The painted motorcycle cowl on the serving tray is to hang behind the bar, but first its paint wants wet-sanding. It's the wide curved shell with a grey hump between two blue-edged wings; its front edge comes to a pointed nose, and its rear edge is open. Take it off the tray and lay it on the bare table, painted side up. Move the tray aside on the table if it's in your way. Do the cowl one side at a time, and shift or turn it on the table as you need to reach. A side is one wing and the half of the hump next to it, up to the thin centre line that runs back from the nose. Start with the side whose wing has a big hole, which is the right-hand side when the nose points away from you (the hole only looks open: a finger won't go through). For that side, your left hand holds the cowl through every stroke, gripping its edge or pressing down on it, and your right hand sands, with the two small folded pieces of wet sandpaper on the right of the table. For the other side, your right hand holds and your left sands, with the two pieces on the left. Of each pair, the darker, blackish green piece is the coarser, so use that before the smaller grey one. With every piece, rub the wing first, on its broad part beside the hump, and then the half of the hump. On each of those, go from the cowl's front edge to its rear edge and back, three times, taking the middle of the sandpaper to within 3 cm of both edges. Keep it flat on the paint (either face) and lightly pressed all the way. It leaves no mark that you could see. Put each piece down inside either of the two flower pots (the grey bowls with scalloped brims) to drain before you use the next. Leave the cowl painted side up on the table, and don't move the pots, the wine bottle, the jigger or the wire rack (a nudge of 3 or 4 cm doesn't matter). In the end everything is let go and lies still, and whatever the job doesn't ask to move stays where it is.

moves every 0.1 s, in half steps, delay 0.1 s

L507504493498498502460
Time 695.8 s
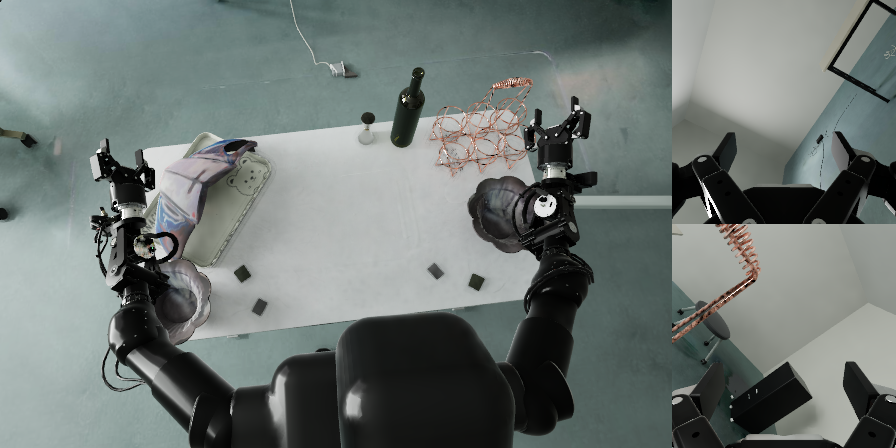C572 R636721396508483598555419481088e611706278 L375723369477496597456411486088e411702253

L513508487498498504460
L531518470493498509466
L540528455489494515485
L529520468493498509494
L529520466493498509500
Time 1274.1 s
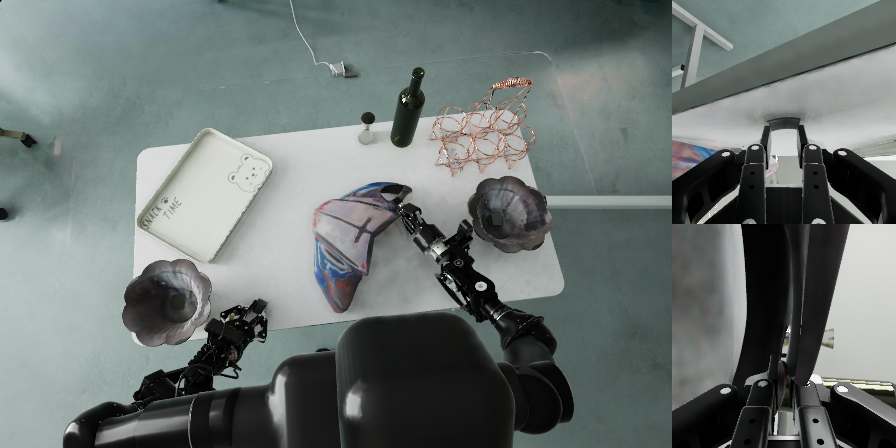C572 R545778352443518580494402518010e604730253 L451791280532562572591501458027e402698212

R506520495 L500500500500500500474
R506520495 L500500500500500500474
R506520495 L500500500500500500474
R506520495
R506520495
R506520495
R506520495
R506520495
R506520495
R506520495
R506520495
R506520495
R506520495
R506520495
R506520495
R506520495
R506520495 L500494500
R506520495 L500488500
R506520495 L500472500
R506520495 L500460500
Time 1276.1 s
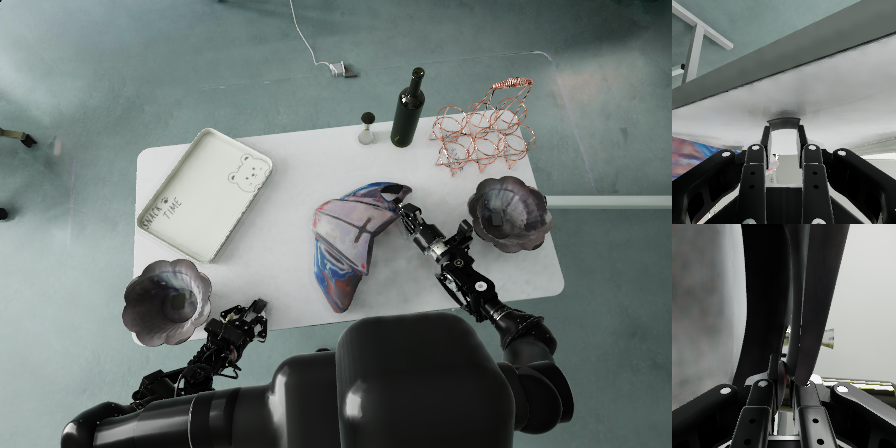C572 R545778352443518580494402518010e604730253 L451790280533562572591501458026e402697212

R506520495 L509450509502500496490
R506520495 L519446516507500493490
R506520495 L540442531513500483490
R506520495 L557440543516498475490
R506520495 L562448545514498475490
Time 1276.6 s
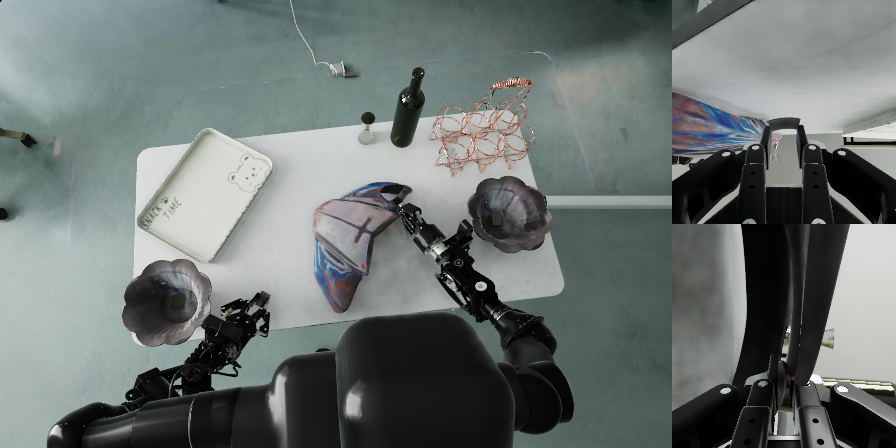C572 R545778352443518580494402518010e604730253 L456777285537555575591496459026e400692212

R506520495 L559456541514498477490
R506520495 L551464536512498479490
R506520495 L555474539505500482490e508534521
R506520495 L560480545501502484490e512538529
R506520495 L557482543501502486490
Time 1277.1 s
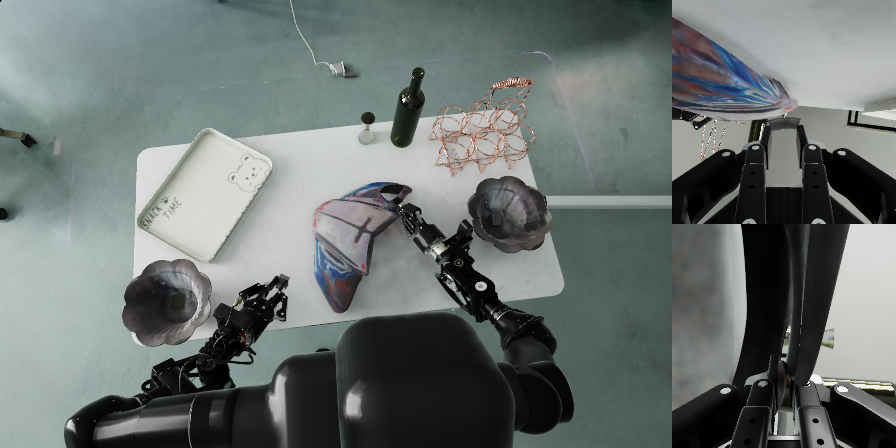C572 R545778352443518580494402518010e604730253 L470769294544542579590483460026e403699215

R506520495 L559490541497502488490
R506520495 L561500543493502489490
R506520495 L558498545495502490490
R506520495 L534496529499502494490
R506520495 L525510518498502498490
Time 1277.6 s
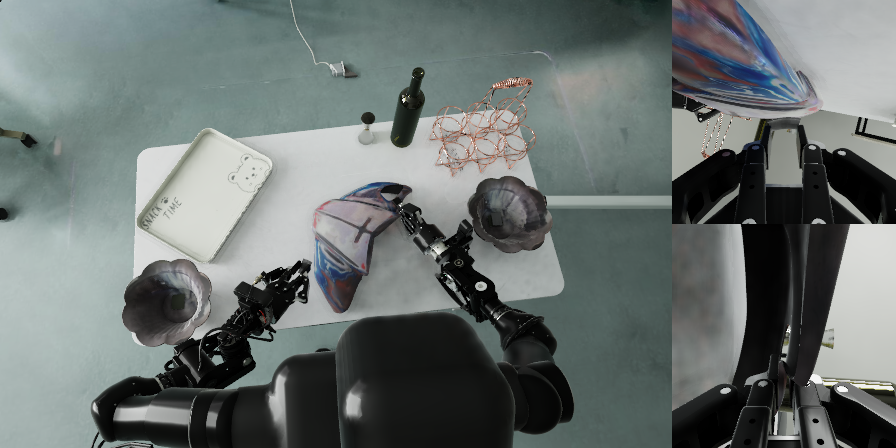C572 R545778352443518580494402518010e604730253 L483768304549542577587473459026e407709222

R506520495 L525524516496500498490
R506520495 L529522514
R506520495 L525518512
R506520495 L519516510498502498490
R506520495 L512510505
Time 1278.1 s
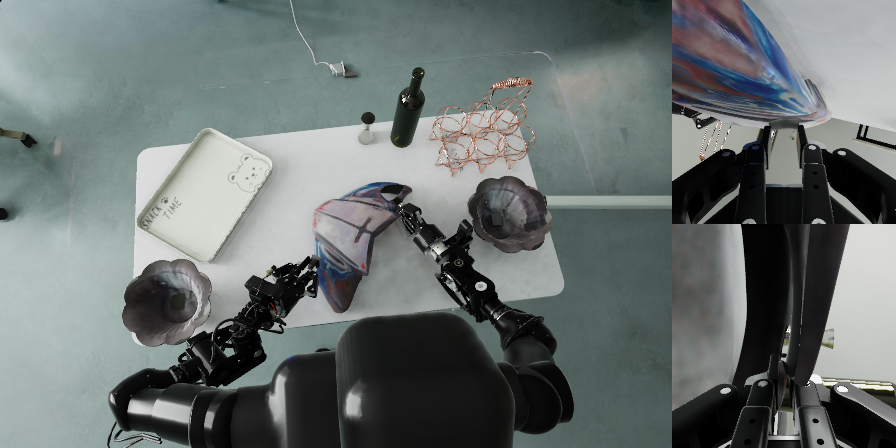C572 R545778352443518580494402518010e604730253 L489772307549542576587471460026e411715225

R506520495 L508508503
R506520495 L508512501
R506520495 L508514501
R506520495 L508510503
R506520495 L506508502
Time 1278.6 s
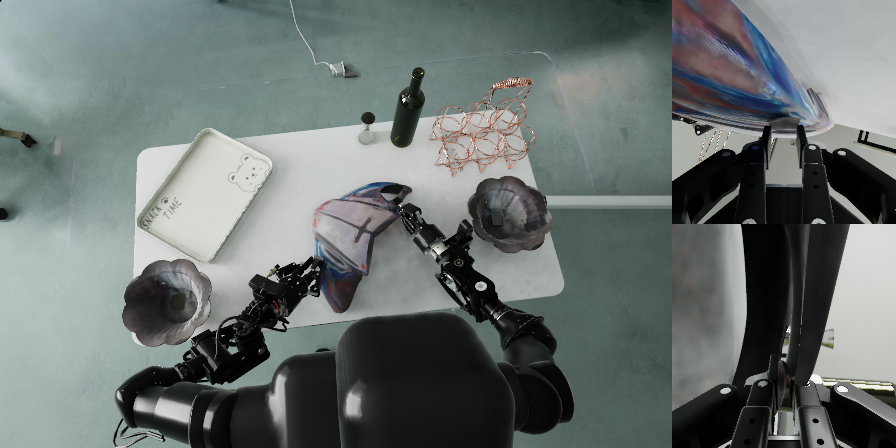C572 R545778352443518580494402518010e604730253 L490775308550543575587470460026e412717226

R506520495 L506506500
R506520495 L506506500
R506520495 L504506498
R507520493 L504506498
R507520493 L504506496
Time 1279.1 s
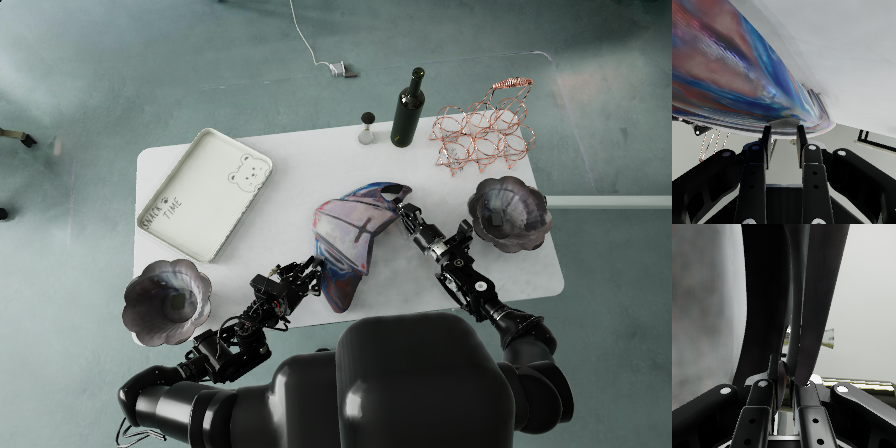C572 R545778352443518580494402518010e604730253 L491776308550542576586470460026e413718226

R506520495 L504506496
R506520495 L504506496
R507520493 L504506496
R507520493 L504506496
R506520495 L504506496
R506520495 L504506496
R507520493 L504506496
R507520493 L504506496
R506520495 L504506496
R506520495 L504506496
R507520493 L508500495498506496490
R507520493 L513496491497510492490
R506520495 L517494489498512498490
R507520493 L513494493501510506490
R507520493 L517494491503510506490
R507520493 L519494492503510506490
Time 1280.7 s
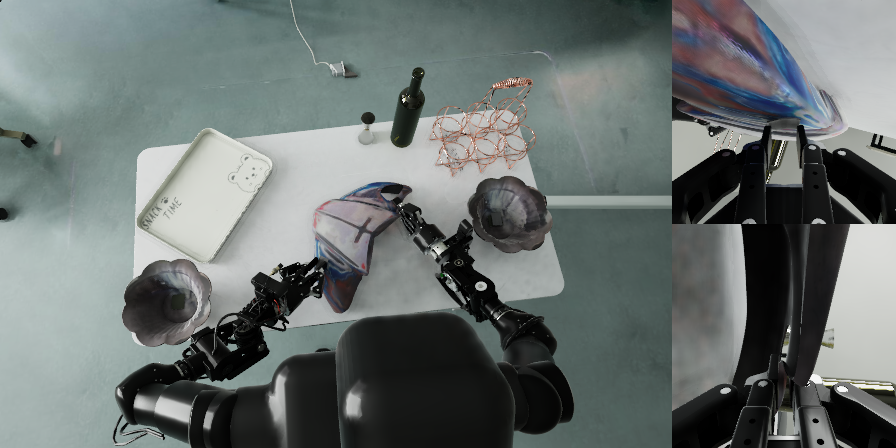C572 R545778352443518580494402518010e604730253 L494775306556542572583469453026e412716228

R507520493 L517494493501508506490
R507520493 L519492492501510506490
R507520493 L519494492503510506490
R506520495 L517494493504510504490
R507520493 L517494491504510504490
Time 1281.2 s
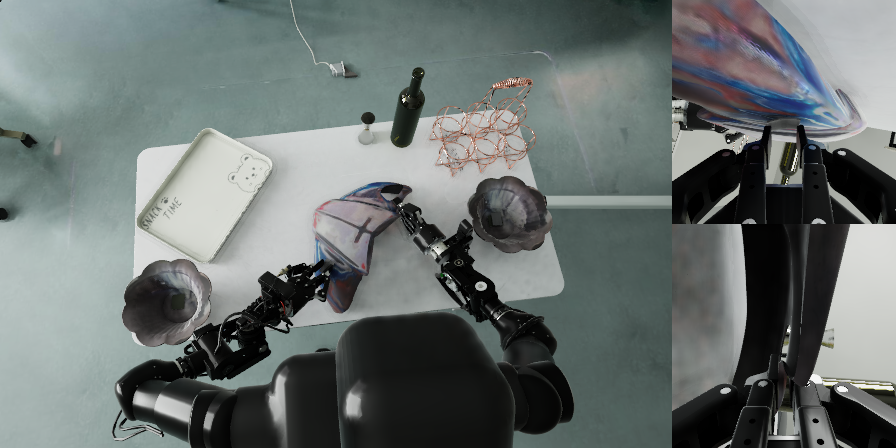C572 R545778352443518580494402518010e604730253 L497773304559544568581475447026e412716229

R507520493 L519494492504510504490
R507520493 L517496491502510504490
R507520493 L517494491503510506490
R507520493 L519494490504510504490
R507520493 L519494492502508504490
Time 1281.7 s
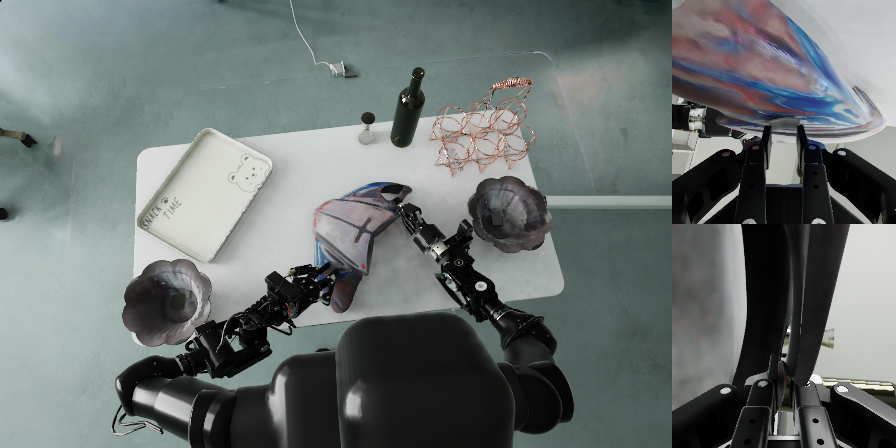C572 R545778352443518580494402518010e604730253 L501772302562545564577480439026e412715231

R507520493 L519496492504510504490
R506520495 L521494490504510504490
R507520493 L517496489504510504490
R507520493 L519496490504510504490
R507520493 L519496490503510506490
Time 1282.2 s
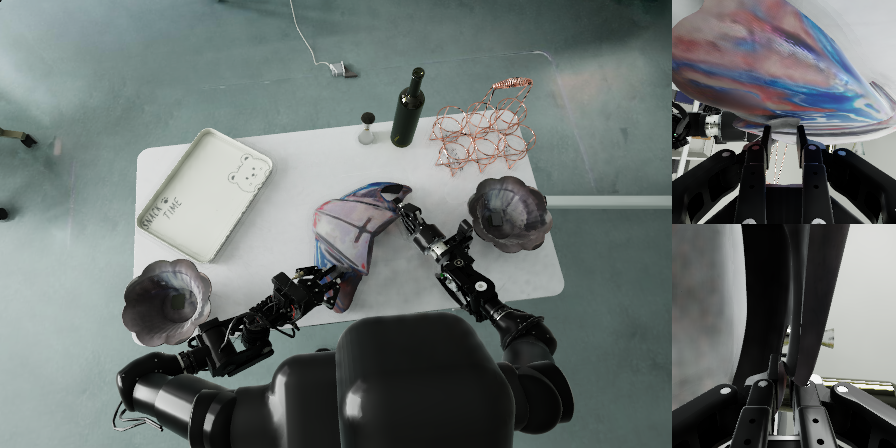C572 R545778352443518580494402518010e604730253 L505772300565546560573485433026e412715233

R507520493 L521496490504510504490
R507520493 L519496490504510504490
R507520493 L517498489504510504490e500492522
R507520493 L519496488504510504490e500492524
R507520493 L517498489503510506490
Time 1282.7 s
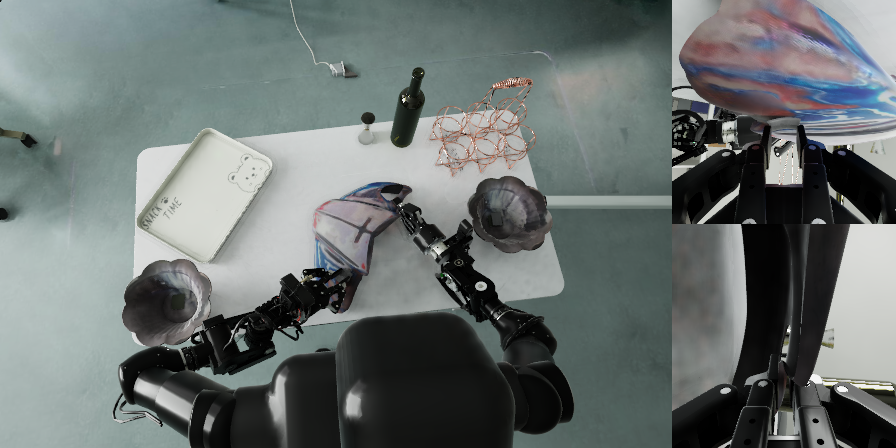C572 R545778352443518580494402518010e604730253 L509771297567548556568490427026e412715236

R507520493 L517498489505510506490
R507520493 L519498488505510506490
R507520493 L517498487503510506490
R507520493 L517498487504510504490e502492524
R507520493 L513498493504506502490e502490524
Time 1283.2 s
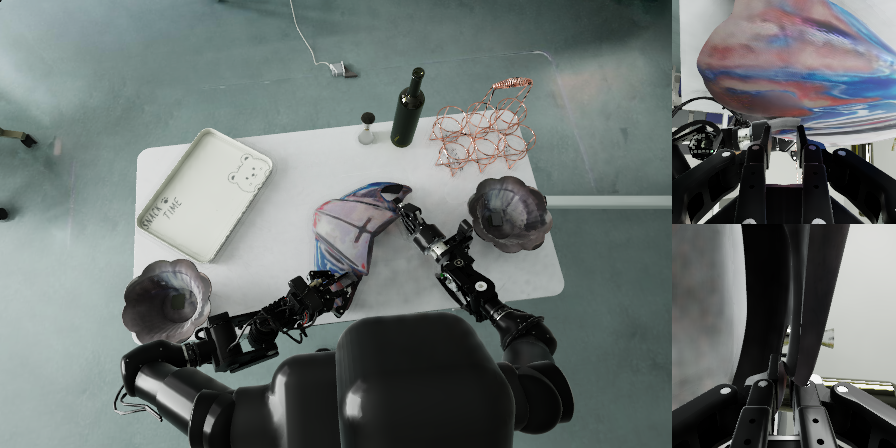C572 R545778352443518580494402518010e604730253 L512771295569550553562497422026e413714240

R507520493 L510498495507504509490
R506520495 L513500491511504515490
R507520493 L515500489511506515490
R507520493 L513502491505504506490e508498523
R507520493 L506502495e504492522
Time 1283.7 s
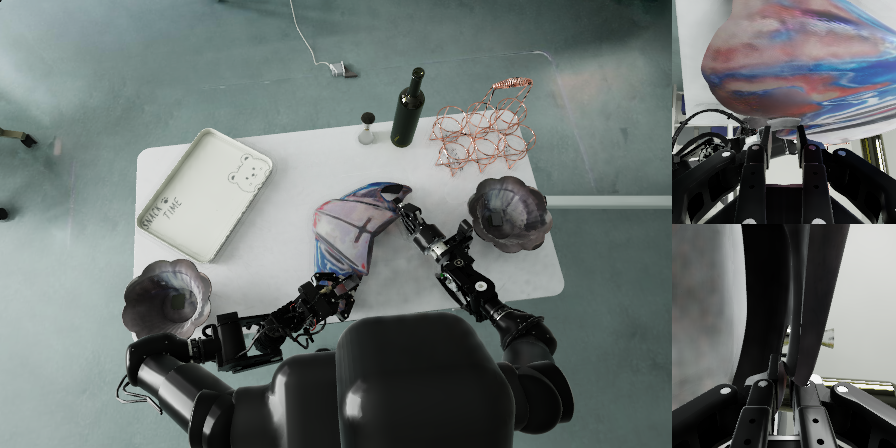C572 R545778352443518580494402518010e604730253 L514771293566552554560508420026e415714243

R507520493 L504502498
R507520493
R507520493
R507520493
R507520493
R507520493
R507520493
R507520493
R507520493
R507520493
R507520493
R506520495
R506520495
R507520493 L494502503502496502490
R507520493 L489500509506492504490
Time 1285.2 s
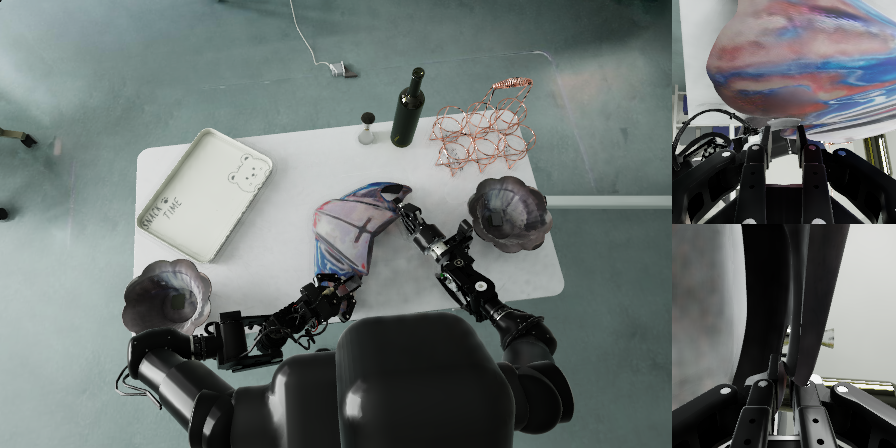C572 R545778352443518580494402518010e604730253 L515771293566552555559509420026e415713246

R507520493 L485502511502490500490
R507520493 L485502511497490494490
R507520493 L481502512495490494490
R507520493 L479502514495490494490
R507520493 L479504514497490494490
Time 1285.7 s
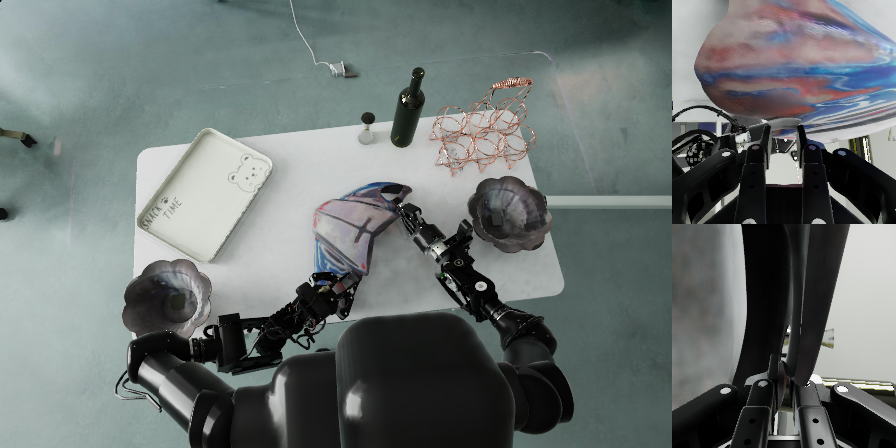C572 R545778352443518580494402518010e604730253 L512771295563550559565506425026e415714244

R507520493 L479504514497490494490
R507520493 L481504512496490496490
R507520493 L479504514496490496490
R507520493 L479504512496490496490
R507520493 L479504512498490496490
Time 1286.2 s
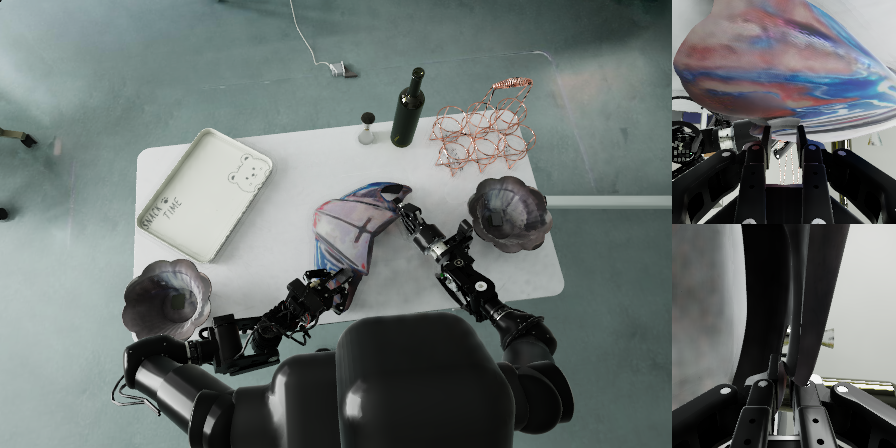C572 R545778352443518580494402518010e604730253 L509771298562549562571499430026e413714242

R507520493 L479504512496490496490
R507520493 L479506512496490496490
R507520493 L479506512498490496490
R507520493 L479506510496490496490
R507520493 L477506512496490496490
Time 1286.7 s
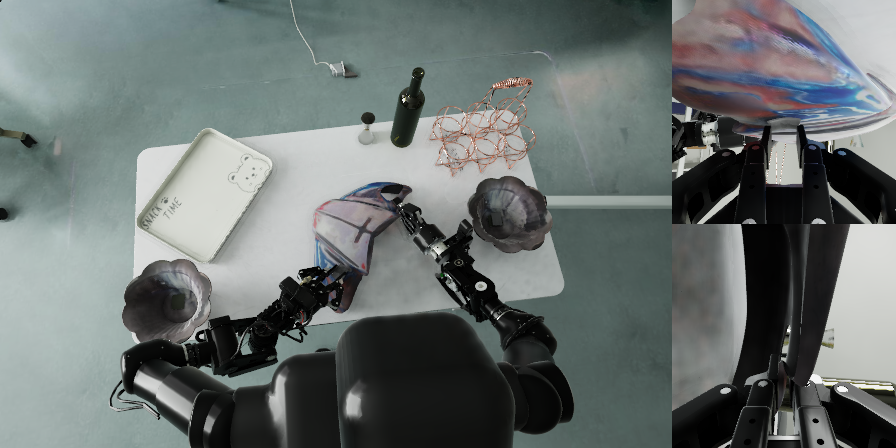C572 R545778352443518580494402518010e604730253 L505772301559547566576494436026e413714240

R507520493 L477506512498490498490
R507520493 L479506510498490498490
R507520493 L479508510496488496490
R507520493 L477508510496488496490
R507520493 L477508510498490496490
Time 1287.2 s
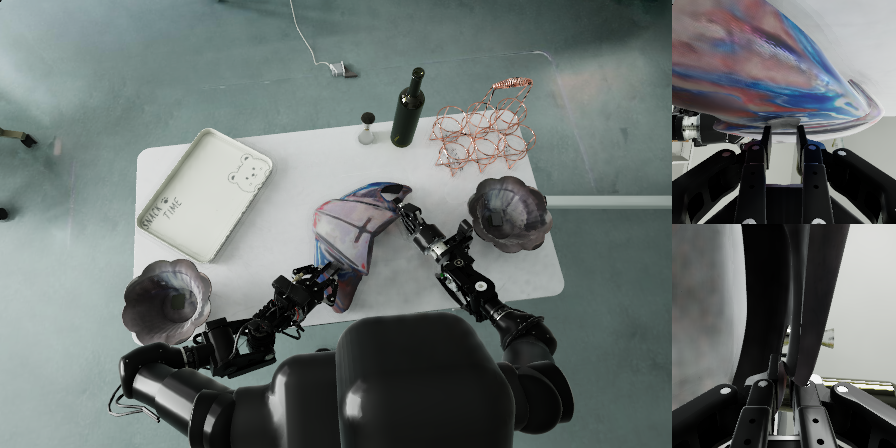C572 R545778352443518580494402518010e604730253 L501772303556546569581488442026e412714238

R507520493 L477508510498490498490
R507520493 L477508508496490498490
R507520493 L477510510496490496490e500508480
R507520493 L477510510498490496490e500508478
R507520493 L480510504497490494490
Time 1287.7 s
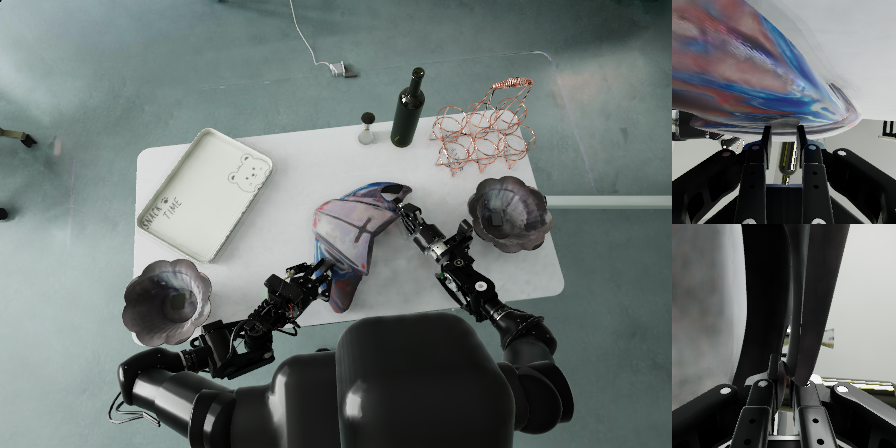C572 R545778352443518580494402518010e604730253 L497774306552545573585484449026e412715235

R507520493 L482510504497490494490
R507520493 L479510506496490496490
R507520493 L479510506496492496490
R507520493 L484508505498494498490
R507520493 L482510504497494494490
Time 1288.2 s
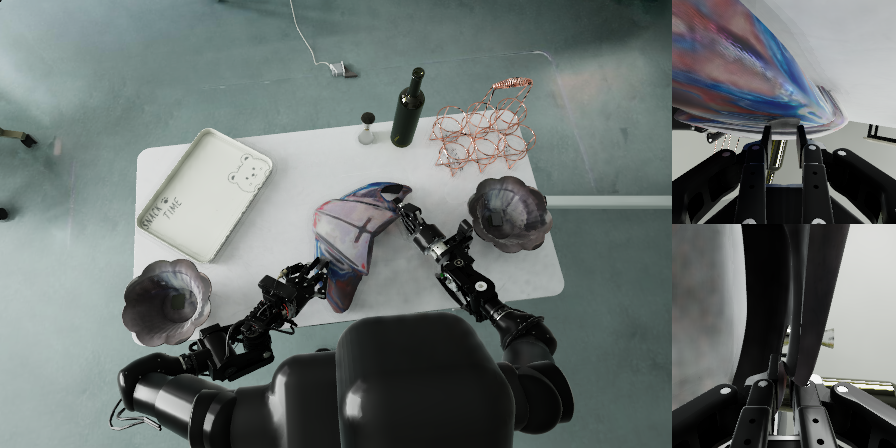C572 R545778352443518580494402518010e604730253 L494774307550543575587478455026e412715233

R507520493 L482510504493494487490
R507520493 L482508504493496489490
R507520493 L484510503
R507520493 L490508501
R507520493 L494506500
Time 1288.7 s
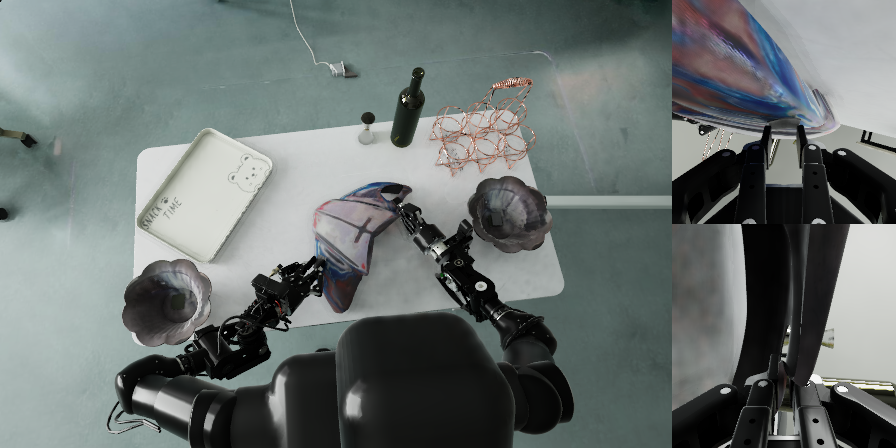C572 R545778352443518580494402518010e604730253 L492775308551542575586469458026e411715232

R507520493 L494506500
R507520493 L494506500
R507520493 L494506500
R507520493 L494506500
R507520493 L494506500
R507520493 L494506500
R507520493 L496506500
R507520493 L496506500
R507520493 L494506500
R507520493 L494506500
R507520493 L496506500
R507520493 L496506500
R506520495 L500502498498502498490
R507520493 L504498494497508494490
R507520493 L511496493498510498490
R507520493 L517492489502510504490
R507520493 L523492488503512506490
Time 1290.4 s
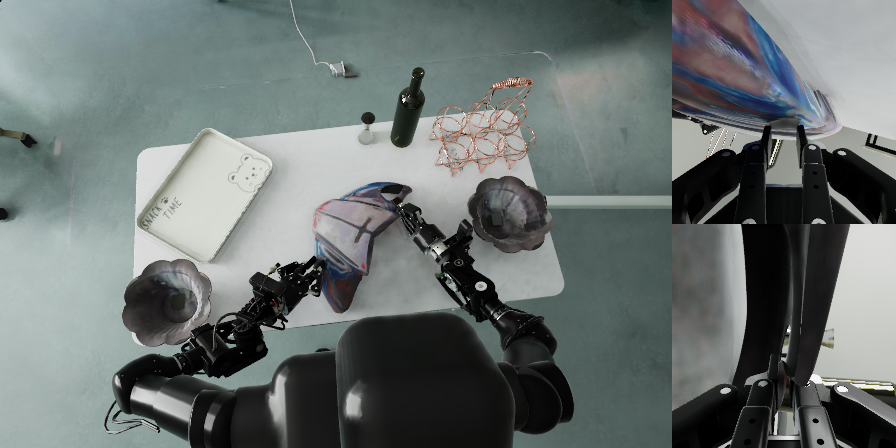C572 R545778352443518580494402518010e604730253 L492775308554542573584468456026e411714232

R507520493 L527490486504512504490
R507520493 L527490486502512504490
R507520493 L529488484502512504490
R507520493 L529488484502512504490
R507520493 L527490486502512502490
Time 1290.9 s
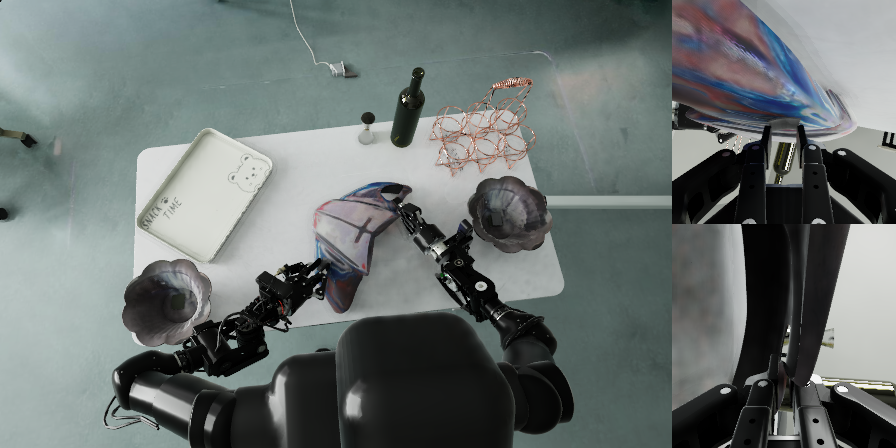C572 R545778352443518580494402518010e604730253 L495774306557544570582475449026e411713234

R507520493 L527490488504512502490
R507520493 L527490486504512502490
R507520493 L527490484502512502490
R507520493 L527490484502512502490
R505520492 L527490484502514502490
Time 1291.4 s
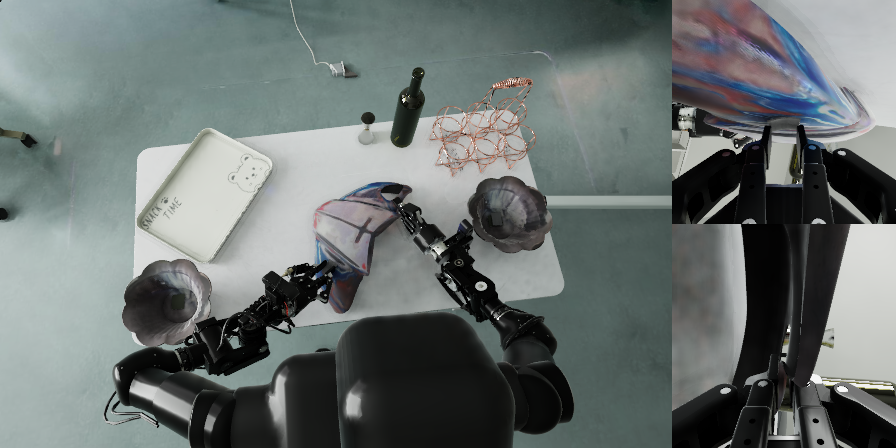C572 R545778352443518580494402518010e604730253 L499773304560545566579480442026e411713236

R505520492 L527490484502514502490
R507520493 L527490484502512502490
R505520492 L527490484504512502490
R505520492 L527492484504512504490
R505520492 L525492484504512504490
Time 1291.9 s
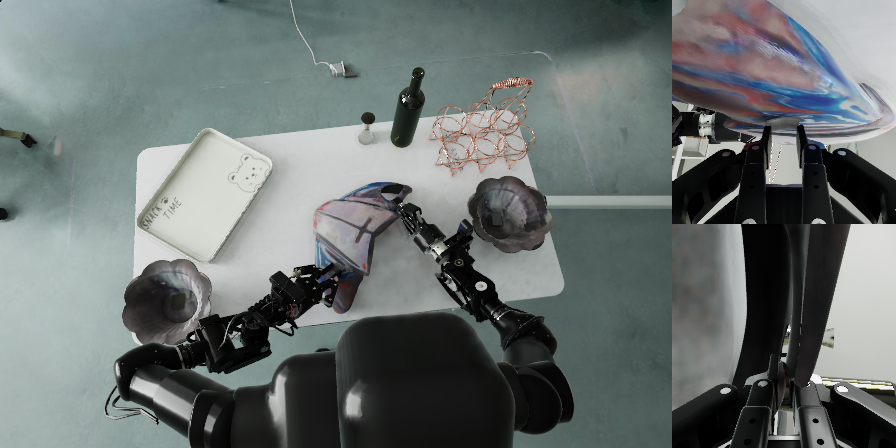C572 R545778352443518580494402518010e604730253 L503772301564546562574484435026e411712238

R505520492 L526492482502512504490
R505520492 L526492482502512502490
R505520492 L526492482504512502490
R505520492 L526494482504512502490
R505520492 L526494482502512504490
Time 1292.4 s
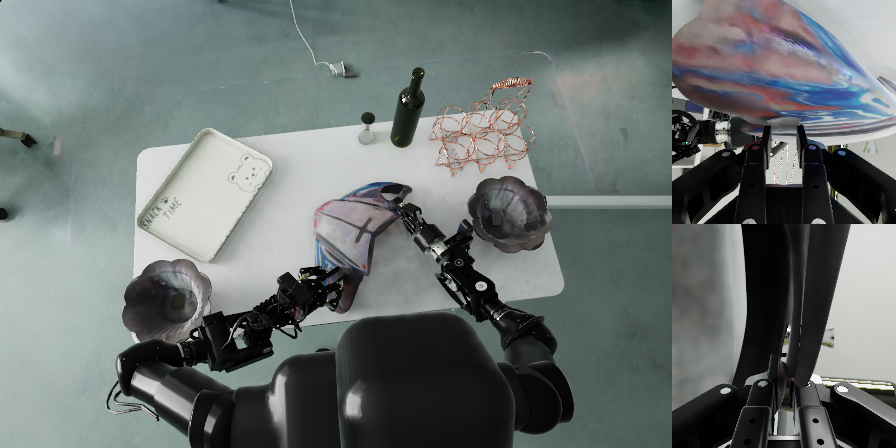C572 R545778352443518580494402518010e604730253 L507772299566547558570490429026e412712240

R505520492 L526494482502512504490
R505520492 L526494480504512504490
R505520492 L526496480504512504490
R505520492 L500500500500500500490
R505520492 L500500500500500500490
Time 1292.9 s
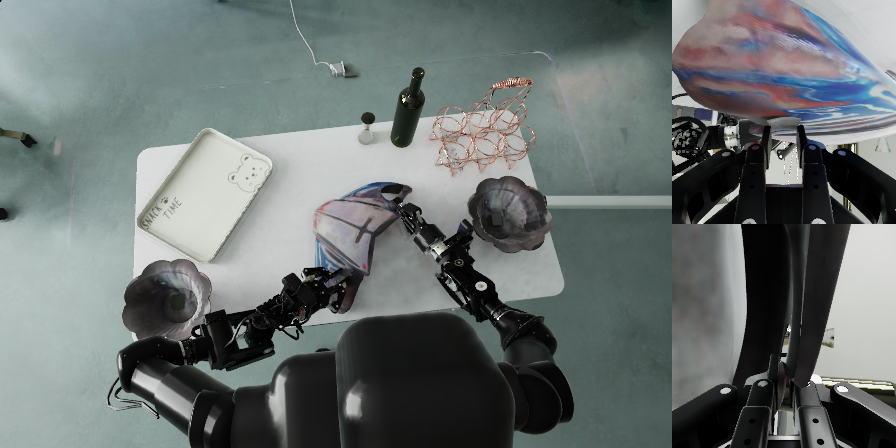C572 R545778352443518580494402518010e604730253 L508772298566549557567494426026e412712241

R505520492 L508498497
R505520492 L498498502
R505520492
R505520492
R505520492
